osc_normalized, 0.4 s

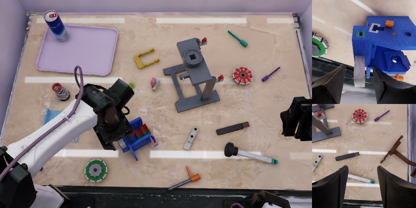R 228 -337 286, 82 5 -57, 6 -100 0, 50. L 199 124 92, 0 0 -100, 53 -85 0, 46. Camera 1 -10 907, 37 3 -93, 2 -100 -2

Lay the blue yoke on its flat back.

[0.000, 0.000, 0.000, 0.000, 0.000, 0.000, -0.17, 0.000, 0.001, -0.003, 0.000, 0.000, 0.000, 1.00]
